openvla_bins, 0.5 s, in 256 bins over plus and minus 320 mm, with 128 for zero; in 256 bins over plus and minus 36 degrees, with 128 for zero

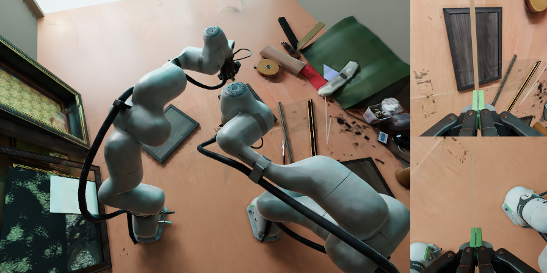R 121 42 886, 10 52 85, 90 31 -30, 3. L 147 -310 1108, 36 28 89, 83 -54 -16, 3. Camera 1168, 2 -48 -88

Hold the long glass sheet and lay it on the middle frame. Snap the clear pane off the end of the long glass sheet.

128 128 128 128 128 128 0 133 127 132 128 130 126 0
